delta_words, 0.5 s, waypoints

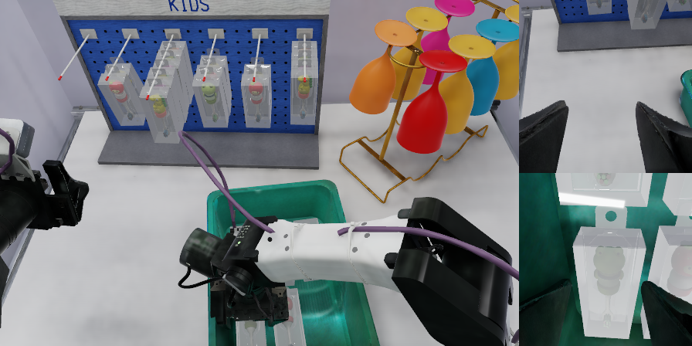R -49 717 278, -7 97 22, 100 6 7, 66. L -322 477 396, 13 26 96, 99 -1 -13, 66. Camera 751, -3 76 65, 100 4 0

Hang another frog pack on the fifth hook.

R right 2 down 8 near 1 tipaway 0 open 1 L close 1
